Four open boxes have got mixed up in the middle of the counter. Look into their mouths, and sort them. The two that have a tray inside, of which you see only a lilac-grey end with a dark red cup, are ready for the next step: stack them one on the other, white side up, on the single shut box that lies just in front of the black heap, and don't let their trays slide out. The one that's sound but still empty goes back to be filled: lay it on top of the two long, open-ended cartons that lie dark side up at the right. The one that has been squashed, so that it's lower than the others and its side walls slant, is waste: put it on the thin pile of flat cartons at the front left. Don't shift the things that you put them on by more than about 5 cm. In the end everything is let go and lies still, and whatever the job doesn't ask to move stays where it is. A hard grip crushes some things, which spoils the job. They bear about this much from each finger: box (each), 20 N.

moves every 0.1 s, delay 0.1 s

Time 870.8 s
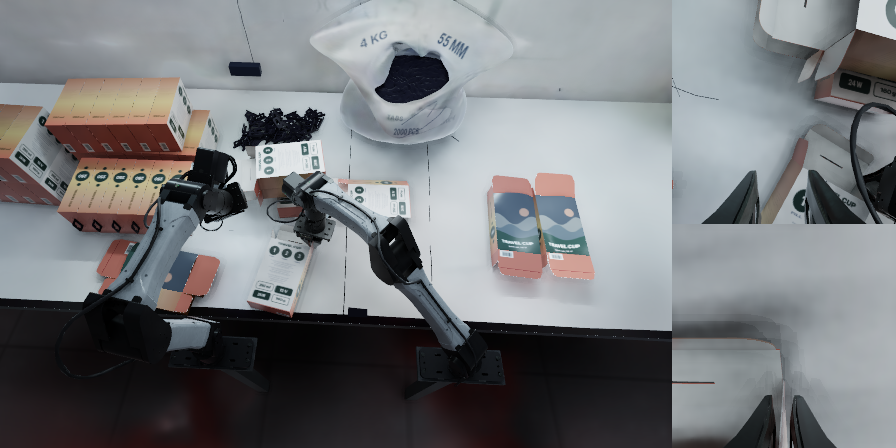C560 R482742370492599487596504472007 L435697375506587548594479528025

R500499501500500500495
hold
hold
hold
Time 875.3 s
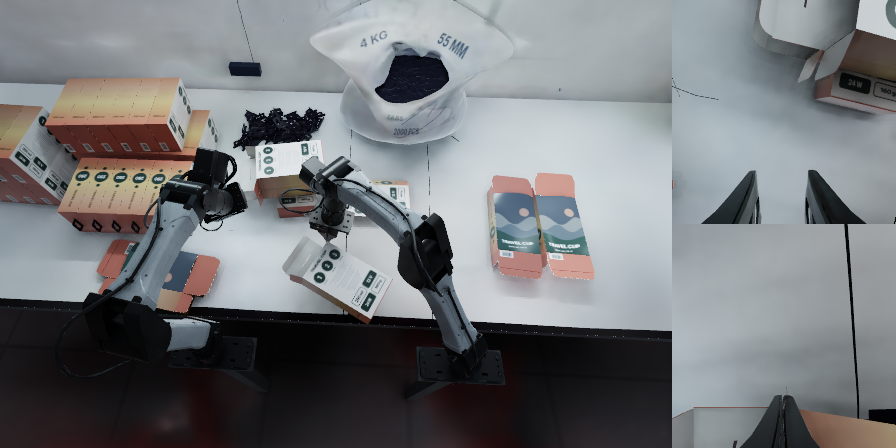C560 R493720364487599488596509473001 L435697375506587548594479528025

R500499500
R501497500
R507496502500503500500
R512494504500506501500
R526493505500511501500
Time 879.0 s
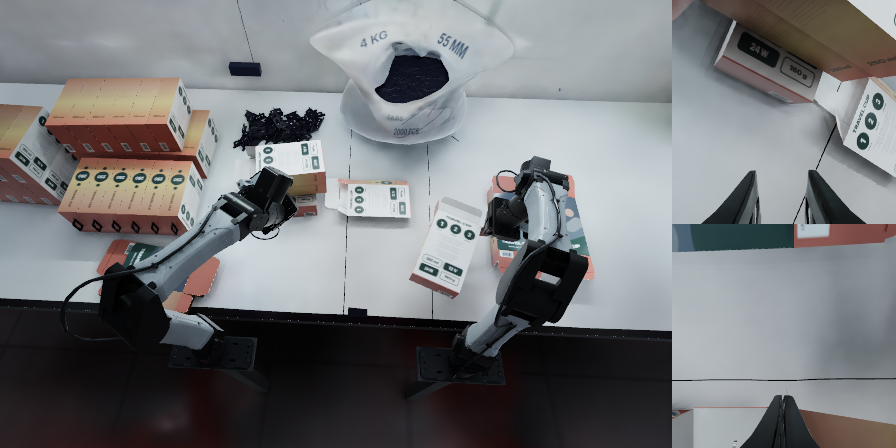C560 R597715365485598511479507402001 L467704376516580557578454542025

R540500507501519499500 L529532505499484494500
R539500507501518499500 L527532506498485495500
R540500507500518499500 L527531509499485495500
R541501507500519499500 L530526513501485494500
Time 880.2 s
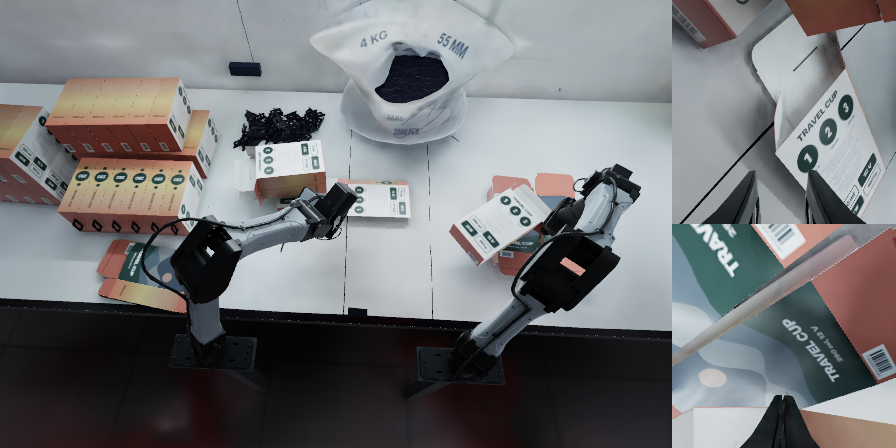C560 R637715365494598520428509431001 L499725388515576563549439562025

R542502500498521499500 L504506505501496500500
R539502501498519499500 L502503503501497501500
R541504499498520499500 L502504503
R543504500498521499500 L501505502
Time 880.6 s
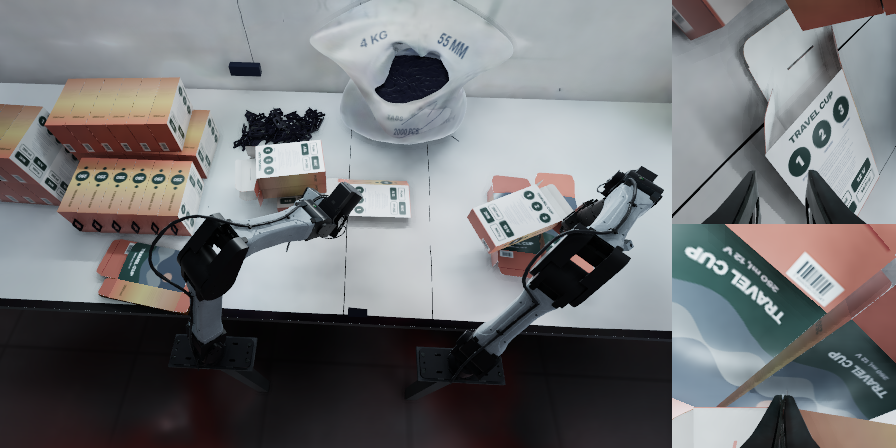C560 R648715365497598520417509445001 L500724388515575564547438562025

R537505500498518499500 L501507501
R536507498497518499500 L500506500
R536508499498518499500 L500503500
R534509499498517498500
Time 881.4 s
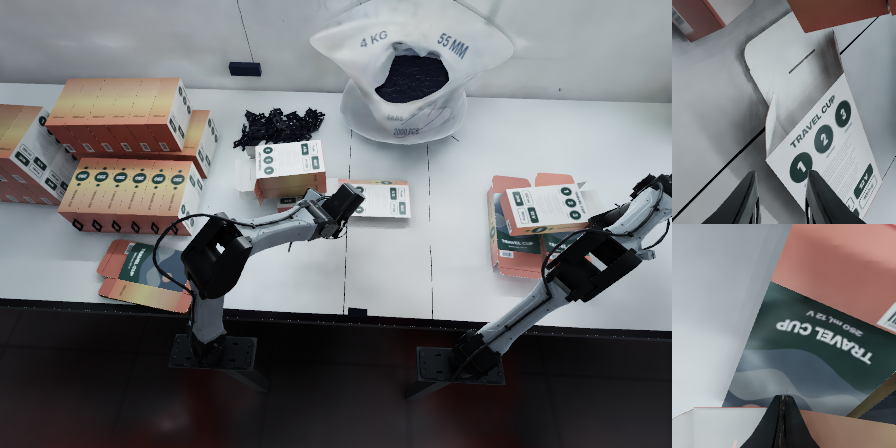C560 R665718365502598520405508470001 L500726389513575565547438563025

R506519498498503499500
R504520497497503500500
R501520494495503503500
R502518495495503504500
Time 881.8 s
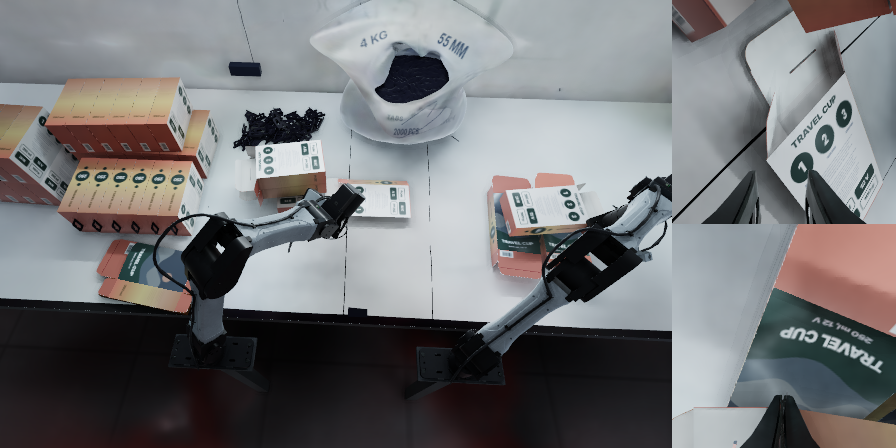C560 R666720365503598520405509471001 L500726389513575565547438563025

R502520495494502505500
R504515497496502503500
R505511499497502502500
R505509500497502502500
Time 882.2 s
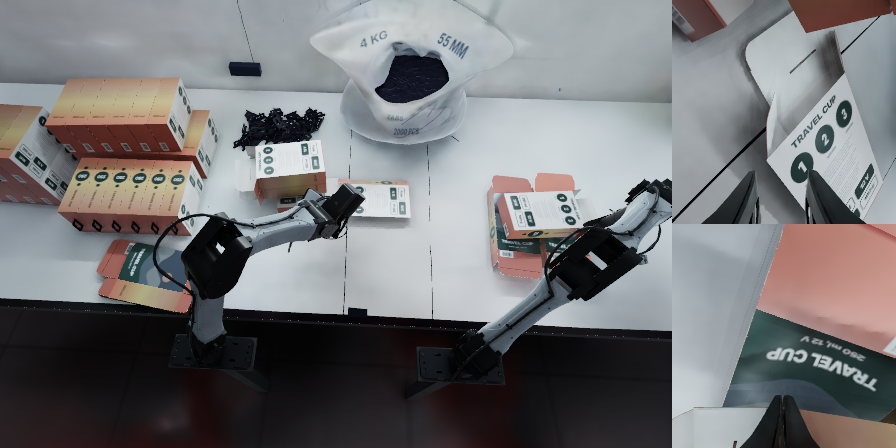C560 R665725364498599516404502472001 L500726389513575565547438563025

R505510500497502502500
R504511500497502502500
R503511499498502502500
R504508500
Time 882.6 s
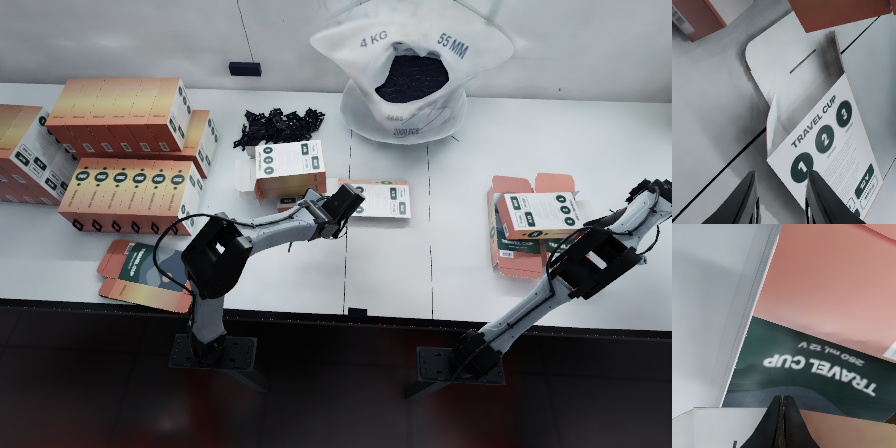C560 R665726364495599514404499472001 L500726389513575565547438563025

R504507500
R504506500
R504506500
R504506500
R504506500
R503505500
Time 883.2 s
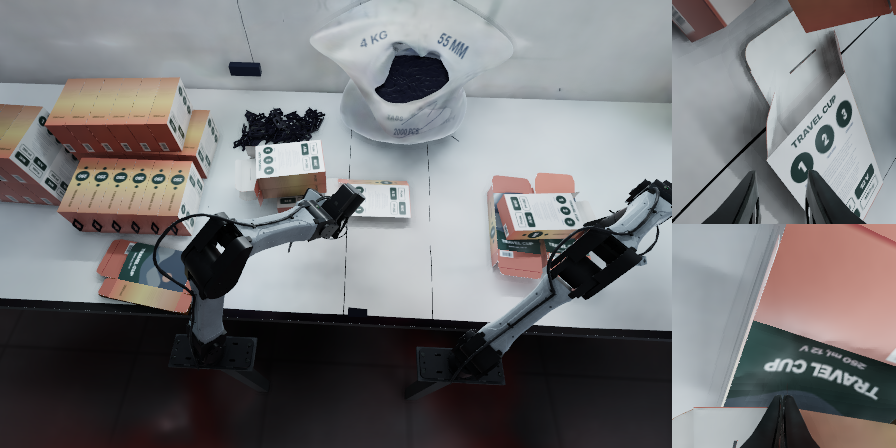C560 R666727364494599514404498472001 L500726389513575565547438563025

R502502500
hold
hold
hold
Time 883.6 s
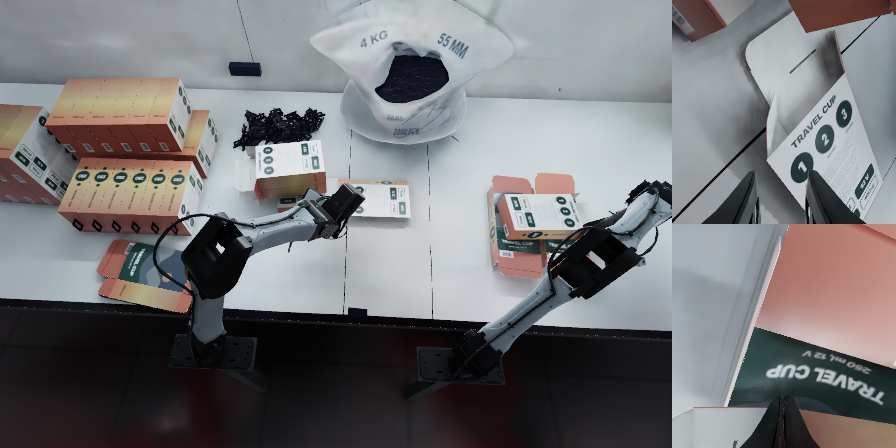C560 R666728364494599513404498473001 L500726389513575565547438563025

hold
hold
R501500500499499499521 L500509504504499499500
R501500500499499499521 L499518508508498499500
R500501499499500500513 L495532509509497502500
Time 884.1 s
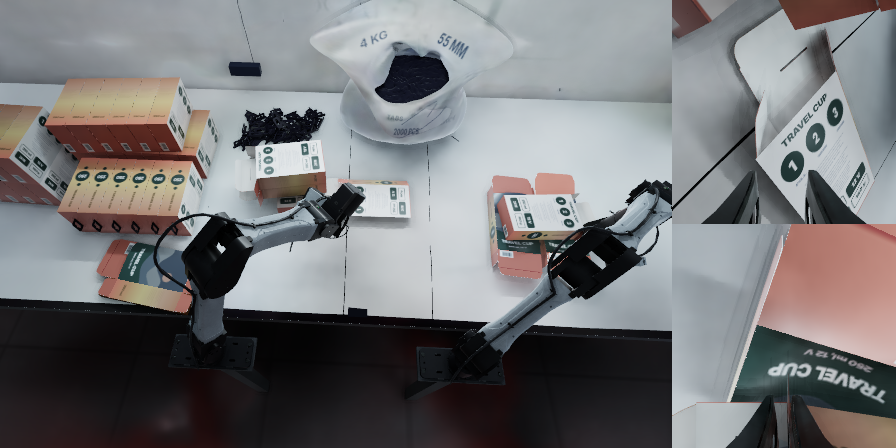C560 R666728364495599514404499473015 L502725391516572568544434560025

R499503498 L487545507508495506500
R499503499 L488542509505496507500
R499502499 L489534510502497507500
L491526512501498506500
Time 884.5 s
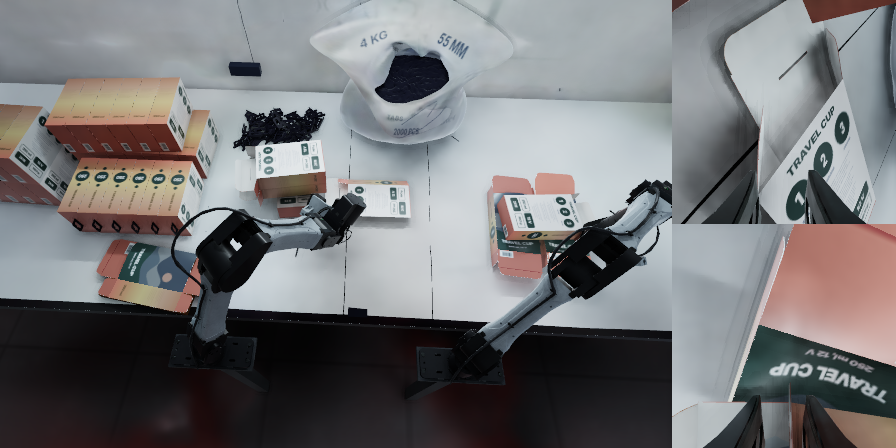C560 R666728364495599513404498473022 L503735395515566574541428556025

L493519515501499504500
L495509513501499503495
L493505510501499502495
L493504506501499502495
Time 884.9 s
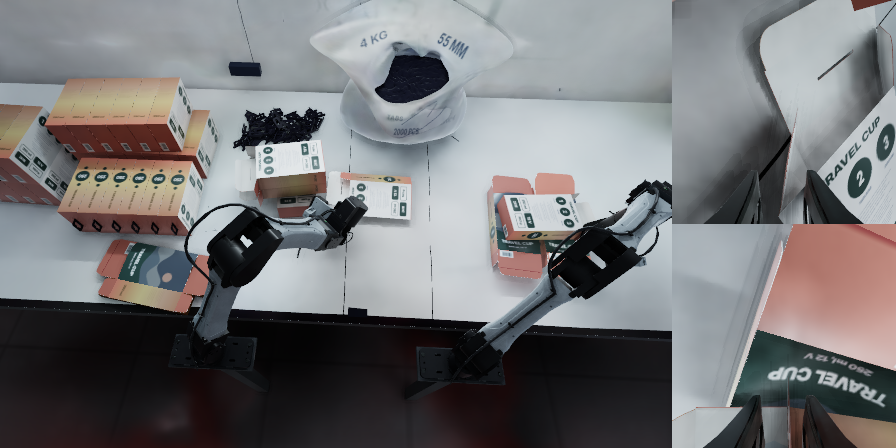C560 R666728364494599513404498473022 L504741397513566574543429555021

L492504505500499502495
L492504504500499502495
L492503505500499502495
L494503503500499502495
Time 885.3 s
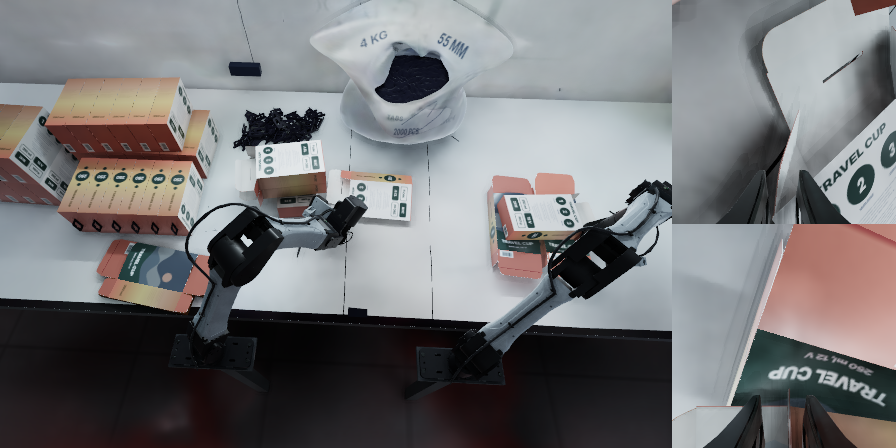C560 R666728364494599513404498473022 L503741398512566574543429556015

L496501501501499501495
L498501501501500501495
L498500500500499501495
L497502499500500501495
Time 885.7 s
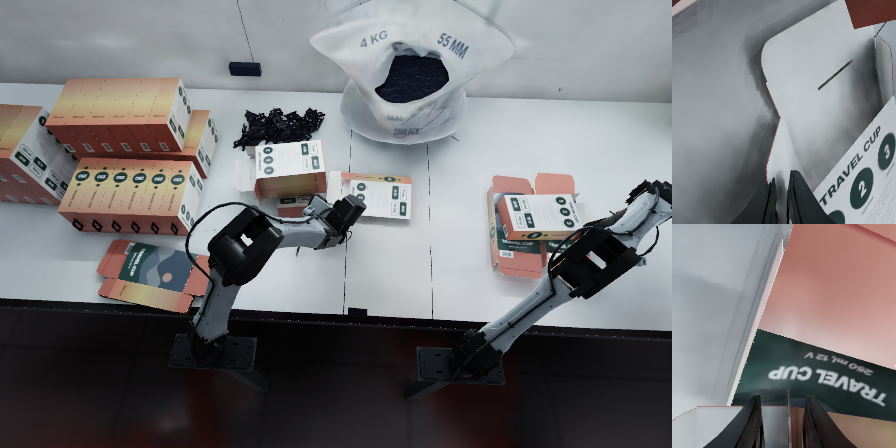C560 R666728364494599513404498473022 L503741398512565575544429555007

L497502499500499501495
L497502499
L497503498
L497503498
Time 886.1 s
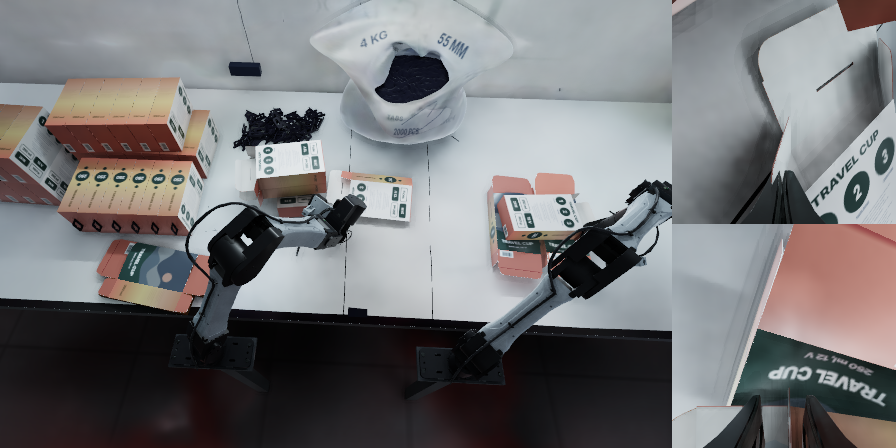C560 R666728364494599513404498473022 L503741399512565575543428555003

L497503498
L498503498499500501509
L498502499
R501491497 L501498498
R502482495 L504494497
R504473493 L508487494
R505470490 L513481491
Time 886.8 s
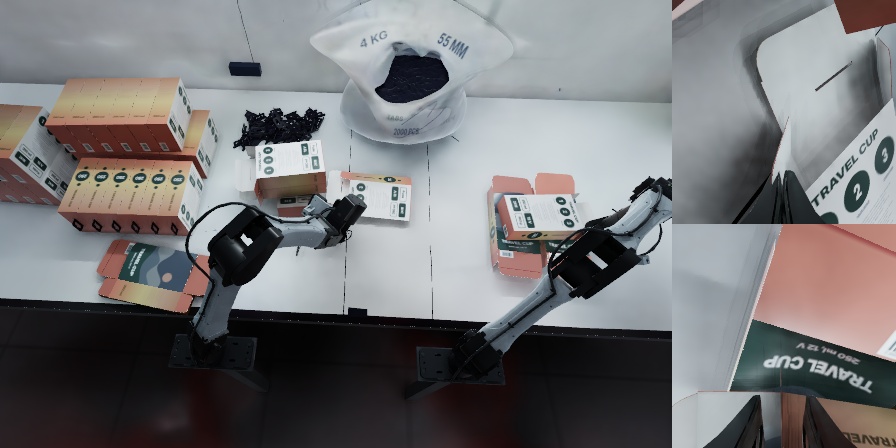C560 R666722362494599512403497474022 L502740399510566575545430556003

R498473485 L517475483
R491476482 L523469475502501496500
R482476479 L527466472502502494500
R480470479502498498500 L528464474503502492500
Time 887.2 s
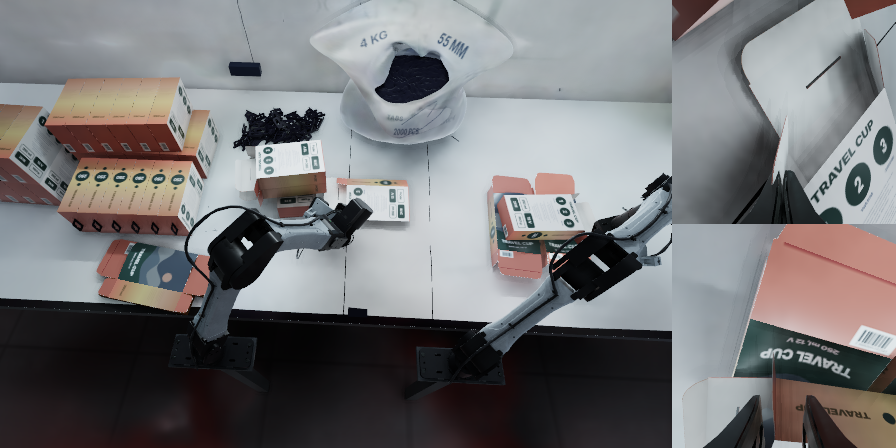C560 R663717357492599511403494475022 L503739391504568573549435558003

R482470481502498497500 L525464480504501490500
R486477485502498497500 L522464485505500490500
R488485487 L519464489505500490500
R490489488 L517465492505500491500
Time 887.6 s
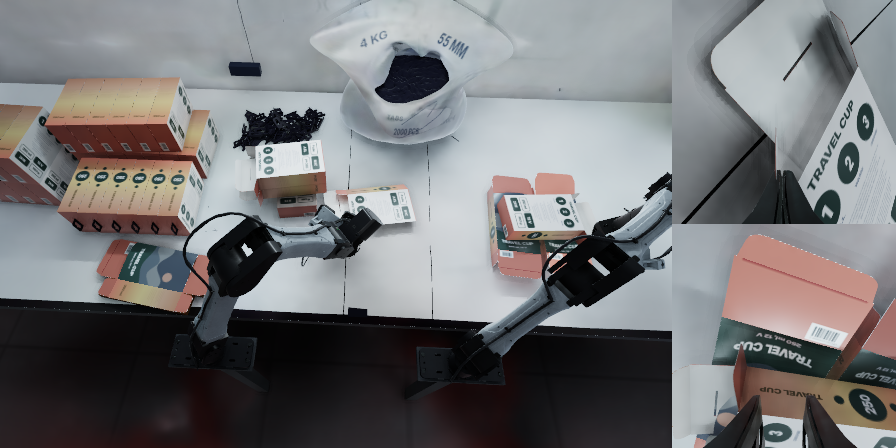C560 R659710353493599512403496475022 L507737385506569572550435558002

R492489489 L516465494505500491500
R493488491 L516466494505500491500
R493488491502499498500 L517466495505500491500
R493488491 L517465495505500491500
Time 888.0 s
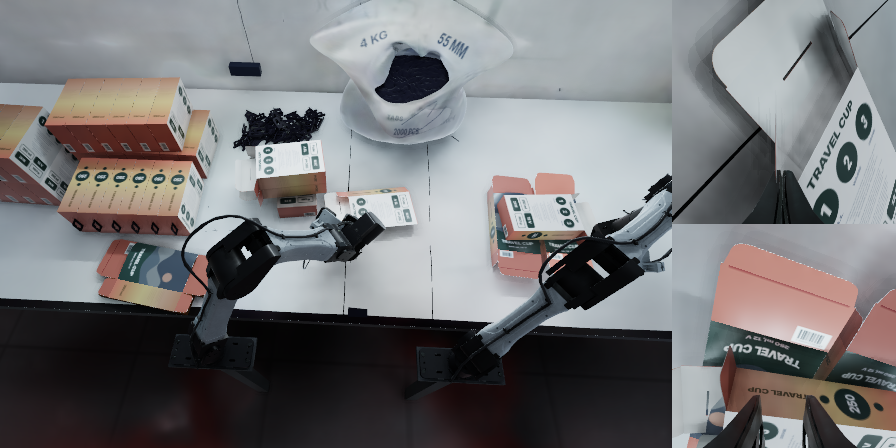C560 R656708351493599511403496474022 L507736382505569572550436558002

R493488491 L518465495505500491500
R494490493 L518464498505500490500
R494492494 L518464501505500489500
R496494495 L517464502505501489500
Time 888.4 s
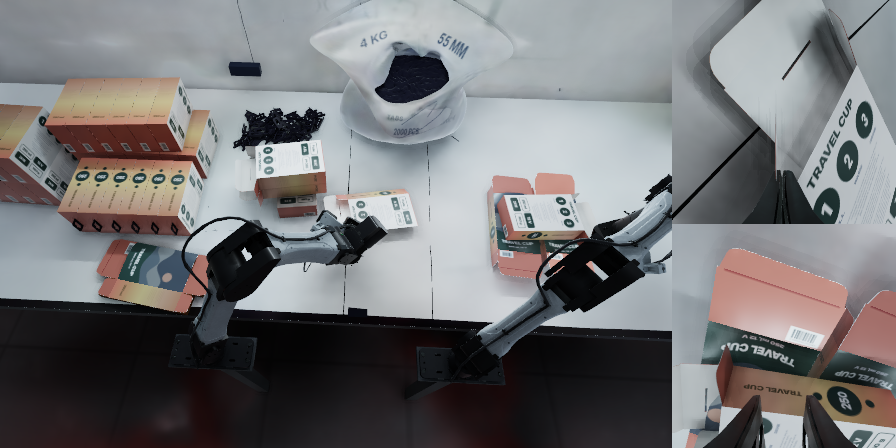C560 R655706350493599512403497475022 L507736380504569572550437559002

R496494496 L517465503505501489500
R496494496 L517465503505501490500
R496494496 L517467502505501490500
R498494497 L515471502505501491500
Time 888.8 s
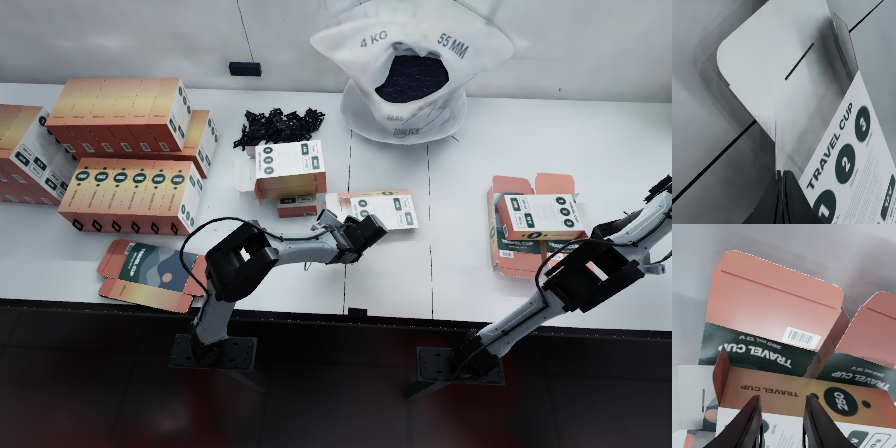C560 R655706349493599512403497474022 L509733380505568573548434558002

R499497499 L510483500503501494500
L505495500
hold
L501502500
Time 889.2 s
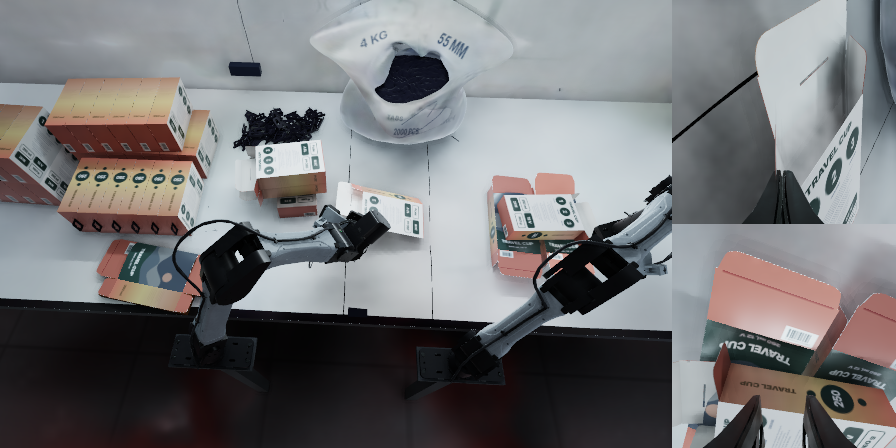C560 R654705349494599513404498474022 L512727381510565575544429555002

hold
L501502500
L500502499
L500502499
L500502499
L500502499
L500502500
L500502500
L500507499
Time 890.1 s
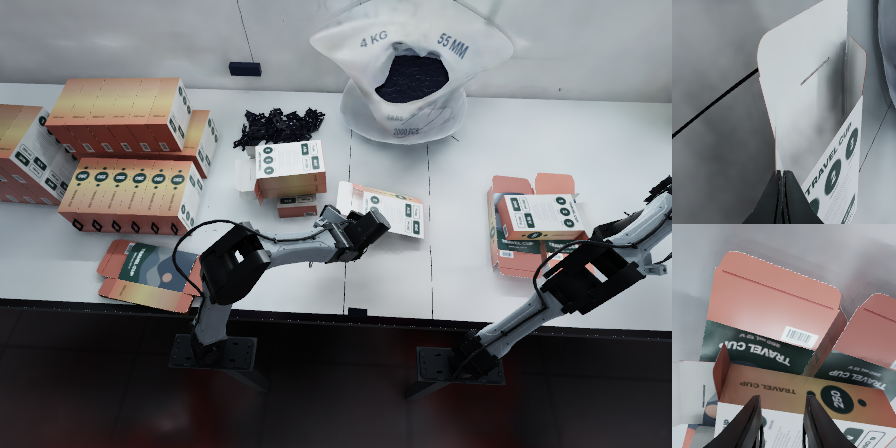C560 R654705349495599513404498474022 L512727381511565575544429555002

L499511498499502501500
L498520493499504501500
L494530489498507503500
L491530488497506506500
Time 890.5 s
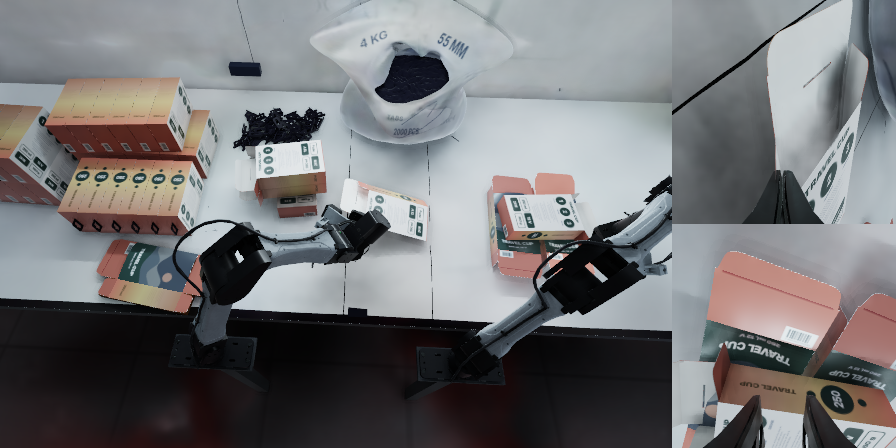C560 R654705349495599513404498474022 L514727381515563576541426553002

L490526486497508507500
L492522486498509505500
L490522484498510506500
L491515485498510505500
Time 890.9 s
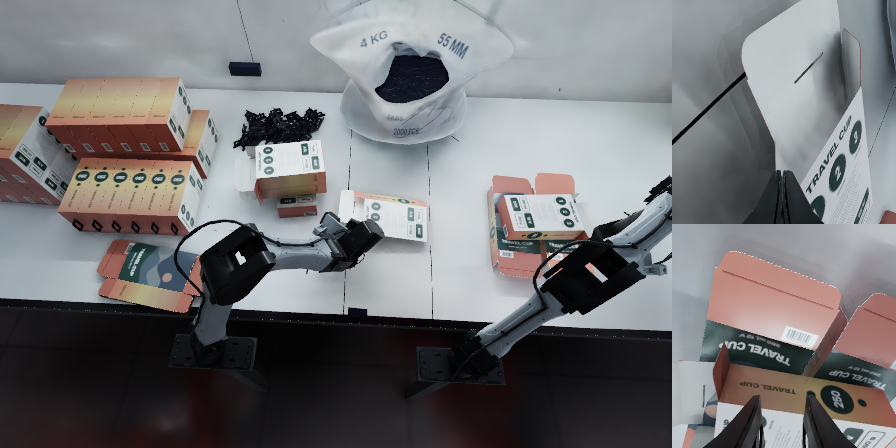C560 R654705349495599513404498474022 L513734378519564574546427551002

L493509486499510504500
L494507487499509504500
L493508488499508504500
L493509488499508504500
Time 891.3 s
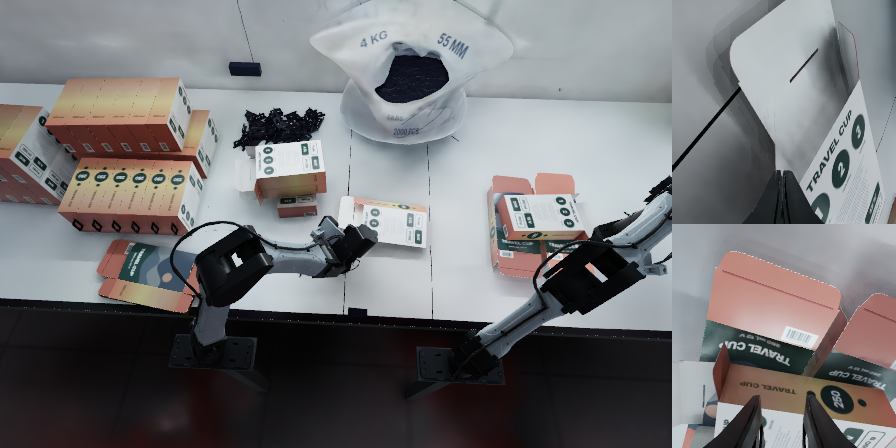C560 R654705349495599513404498474022 L512736375525564573550427547002

L493510488499508504500
L493508490499506504500
L493507493499504503525
L494505495499503503525
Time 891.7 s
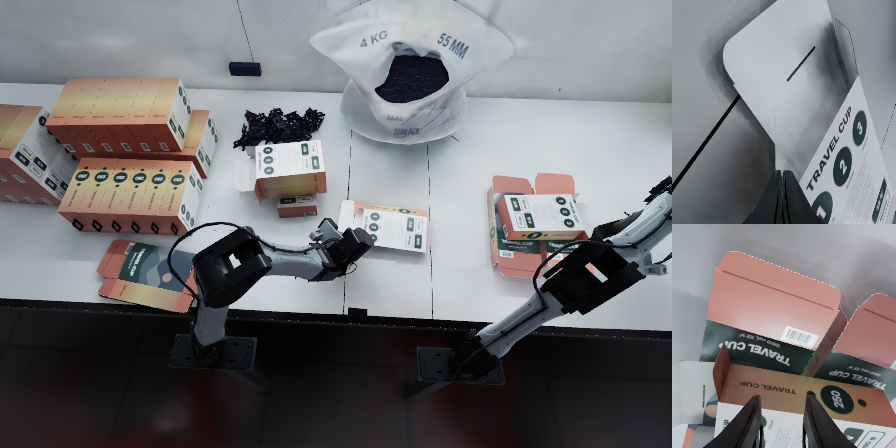C560 R654705349495599513404498474022 L512738373528565571553428544008

L493505495499502503512
L493505495499502503500
L493505496499501503500
L494504497
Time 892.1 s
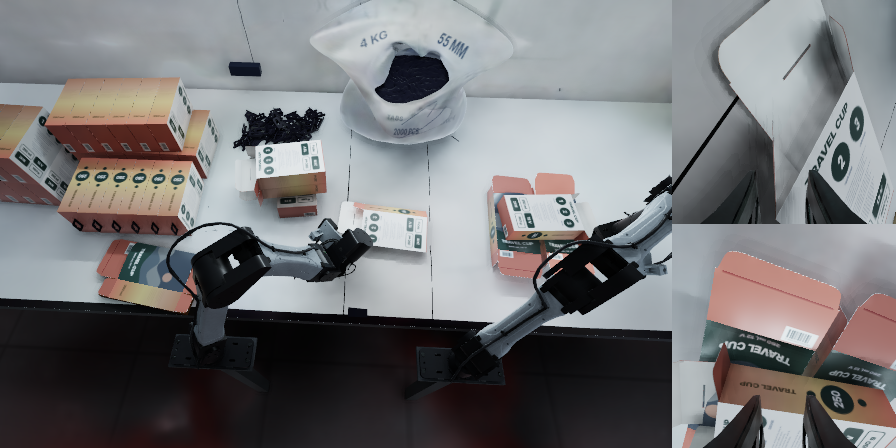C560 R654705349495599513404498474022 L511738372529565570554428544026

L496503498
L497503499
L498502499
L498501499
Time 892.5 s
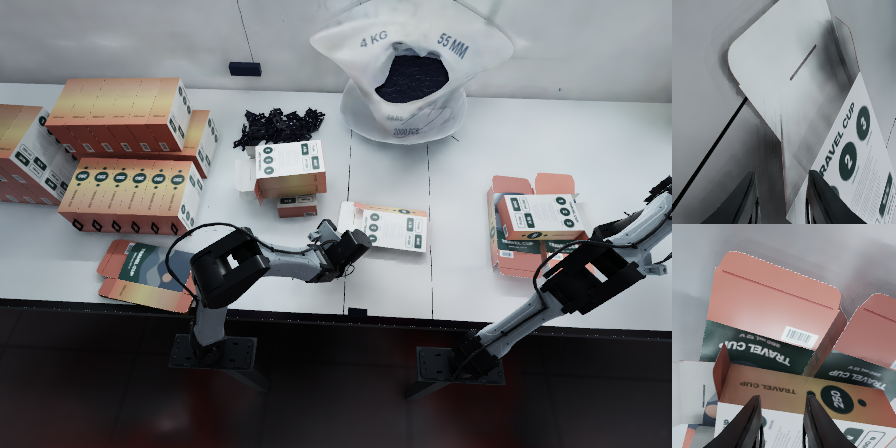C560 R654705349495599513404498474022 L511738372529565570555429543026

hold
hold
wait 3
L496493496
L493485491
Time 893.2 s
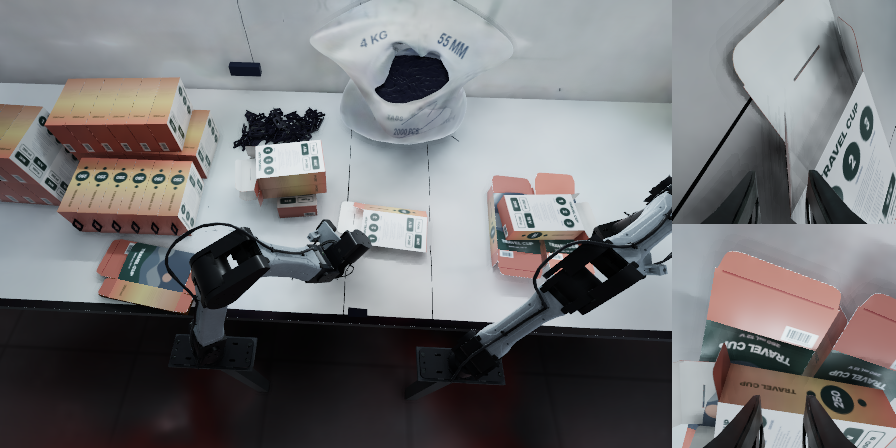C560 R654705349495599513404498474022 L510739371528566570556430544026

L494476496498497496500
L498472502497495493500
L502474518494490489500
L509472532492487484500
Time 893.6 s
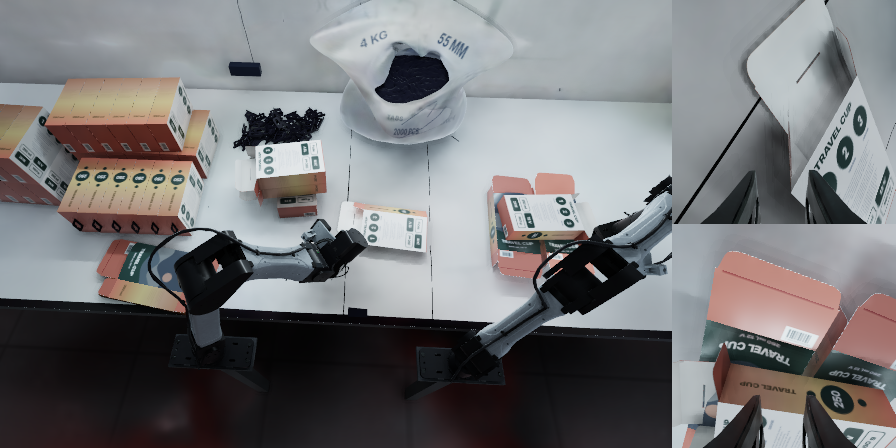C560 R654705349495599513404498474022 L506734369526569567557432547026

L512475543492486482500
L512487540493488484500
L512502532492491488500
L510510525492493491500
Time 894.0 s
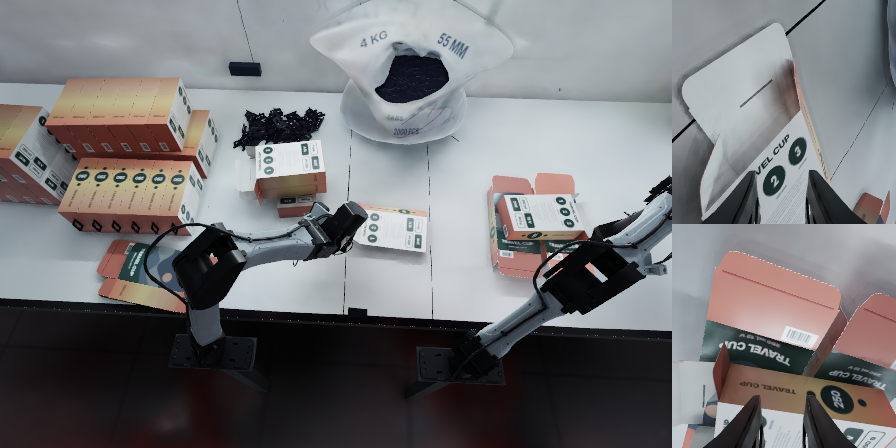C560 R654705349495599513404498474022 L508725380527570566540429558026

L509508520494495493500
L508505518496495494500
L507505517496496495500
L506506517496496495500
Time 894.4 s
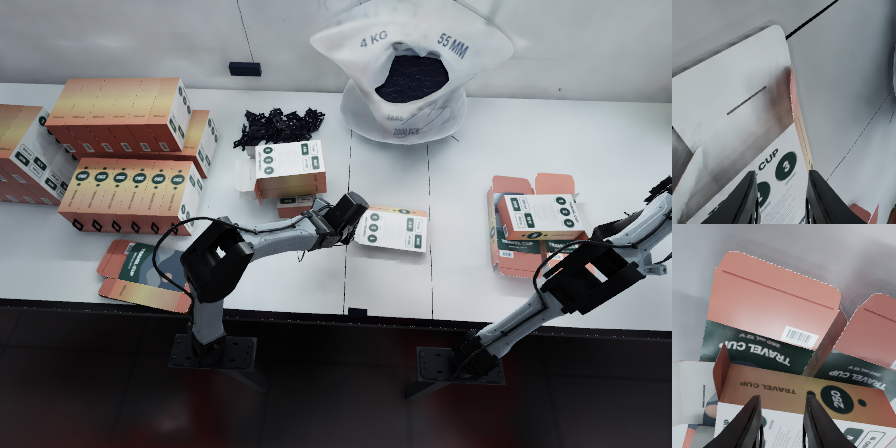C560 R654705349495599513404498474022 L510726384528572564533430564026

L506506517497496496500
L506506517497496496500
L506506517497496496500
L505506516497496496500
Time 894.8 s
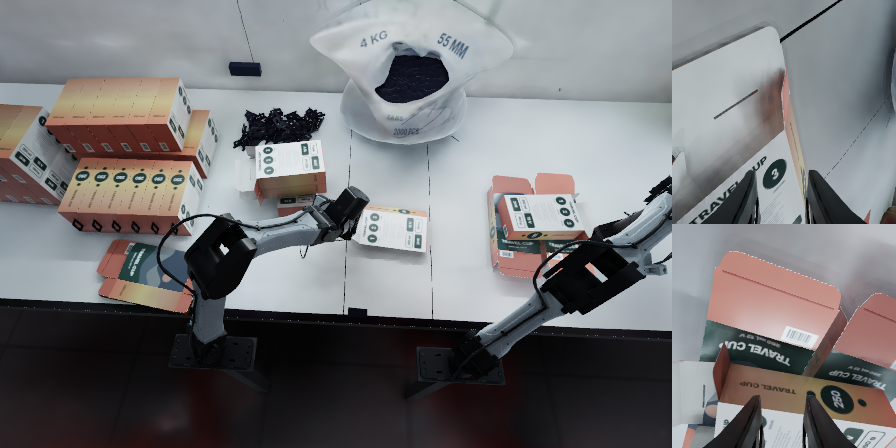C560 R654705349495599513404498474022 L510726387529572563529431566026

L505506513498497497500
L505506510498498498500
L504506508
L504506509
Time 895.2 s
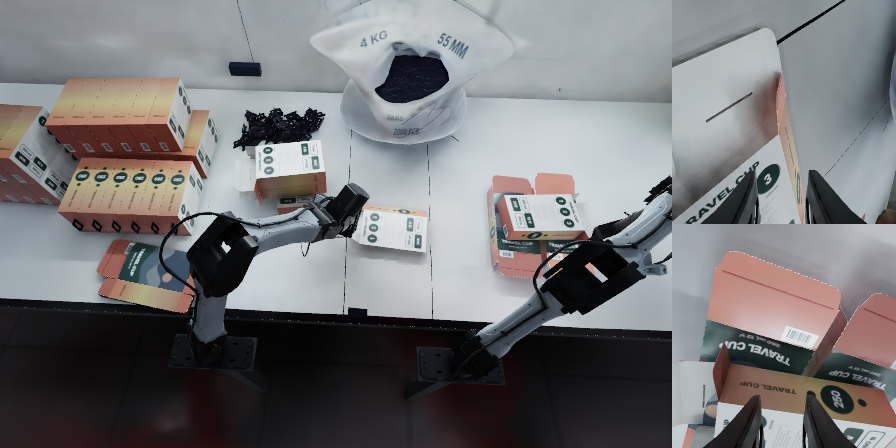C560 R654705349495599513404498474022 L511726389529573562527431568026

L504506509
L503505509
L502505506
L501502504
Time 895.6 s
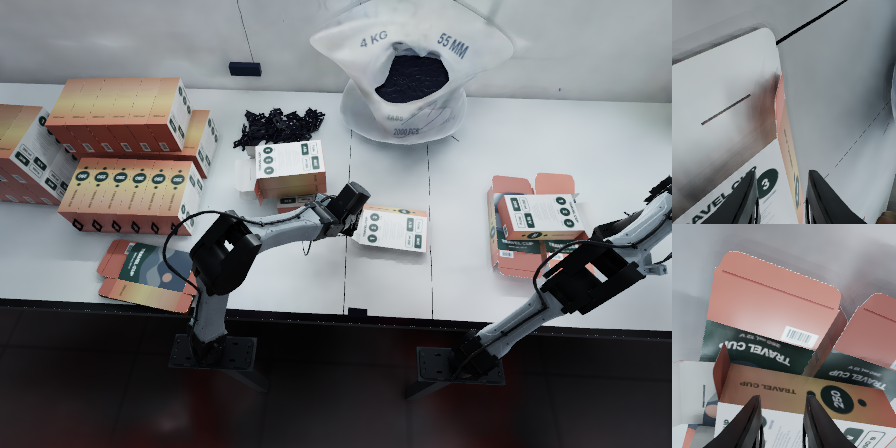C560 R654705349495599513404498474022 L511727390529573562526432568026

L501500502
hold
hold
hold
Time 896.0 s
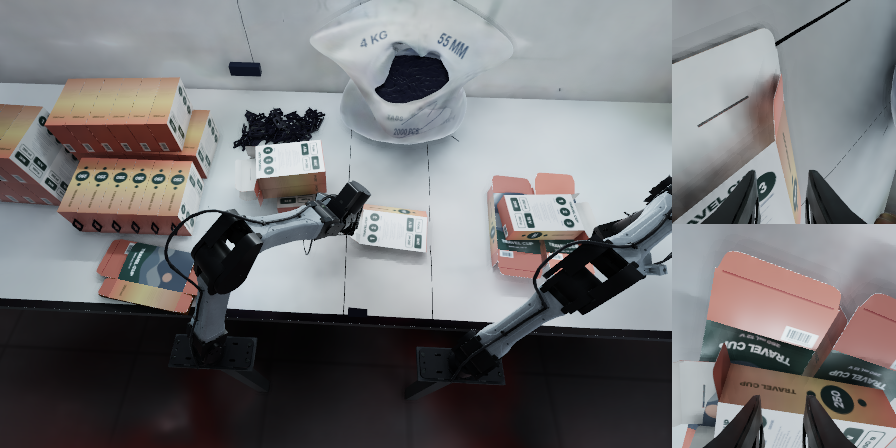C560 R654705349495599513404498474022 L512727391529573562525432569026

L501509507501497501500
L501518515503493503500
L500527522504490504500
L499529526505488505500
L500522524505490504500
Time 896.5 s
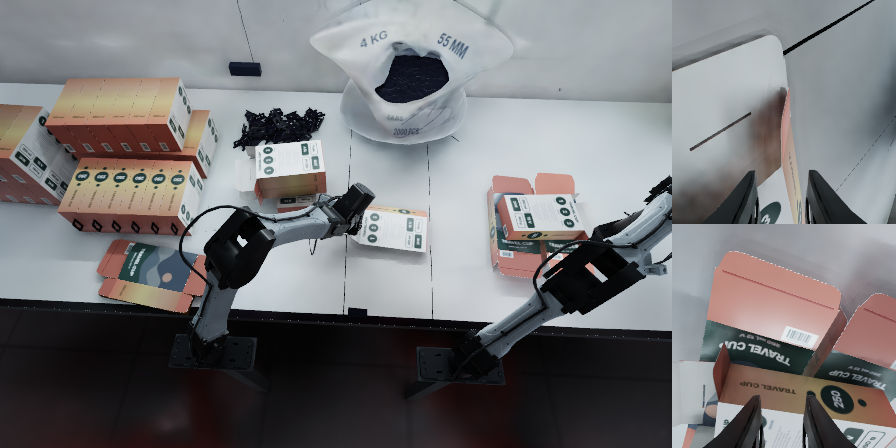C560 R654705349495599513404498474022 L513735395524574563524432570026

L501516523505493503500
L502510520504495501500
L503509519504497501500
L501506512503498501495
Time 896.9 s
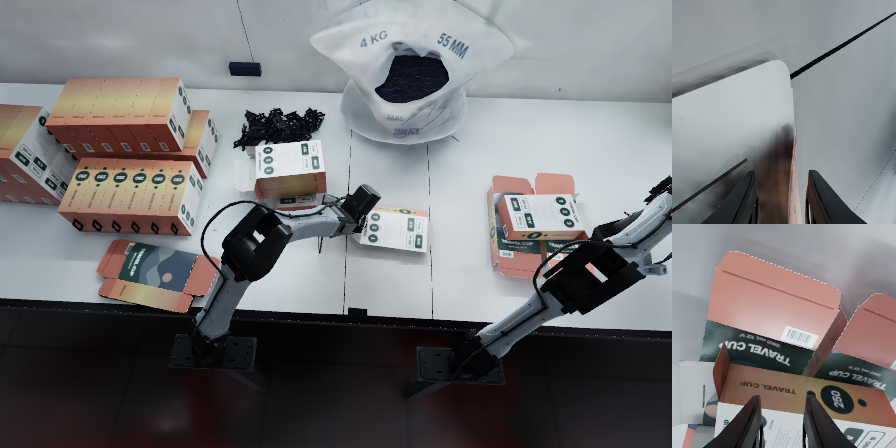C560 R654705349495599513404498474022 L515741401519572567521431569026

L499503506502499501495
L499500502502499501495
L499498502502499501495
L499498502502499501495
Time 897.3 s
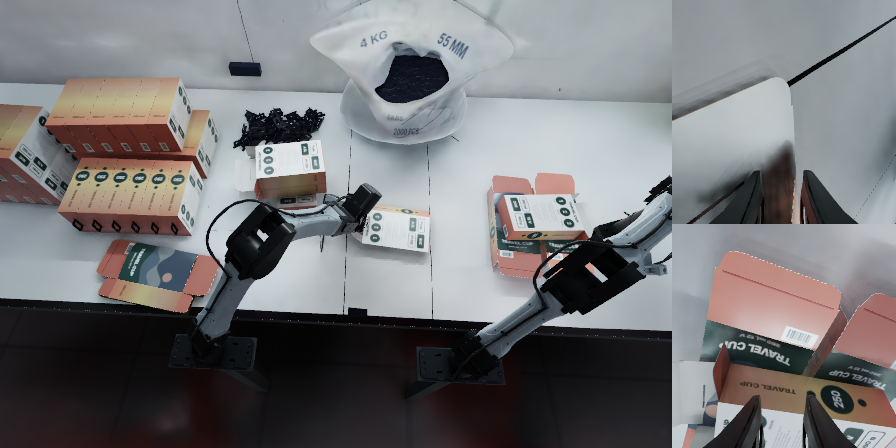C560 R654705349495599513404498474022 L516743403518572567520431569020

L499499502502499501495
L499499502502499501495
L499500501501499501495
L500500500500500501495
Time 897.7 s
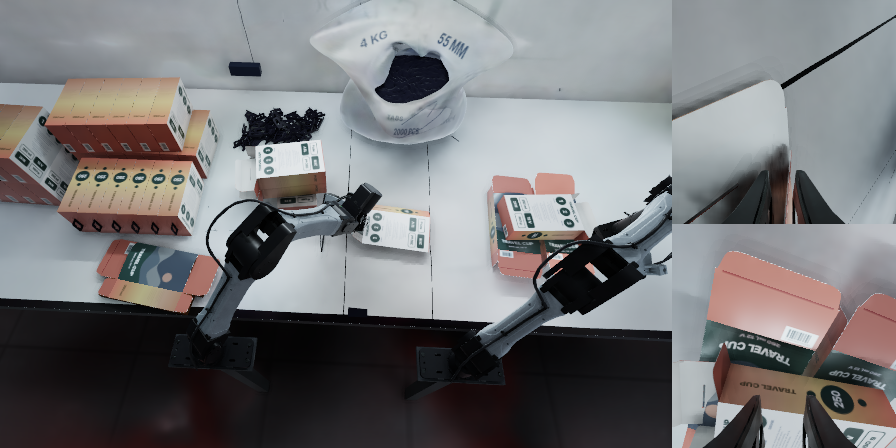C560 R654705349495599513404498474022 L515743404518571568520430568013

L500500500500500501495
L500500499500500501495
L500501499500500501495
hold
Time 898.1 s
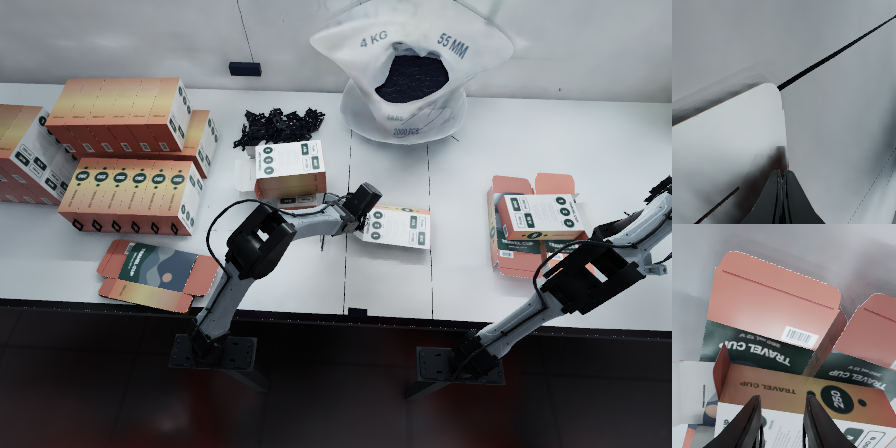C560 R654705349495599513404498474022 L515742404517570569519429568002

L499503498
L499503498
L499503498
L499503498499501500509
L499503498
L499503498
L499503498
L499495497
L500487496
L500472492
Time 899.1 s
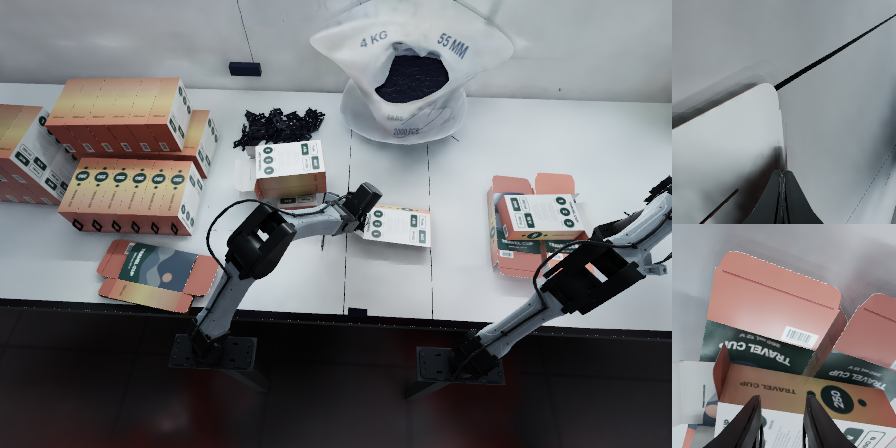C560 R654705349495599513404498474022 L515742404517570569519429568001

L500456491
L502444489502503497500
L507434490504504494500
L511440493506504493500
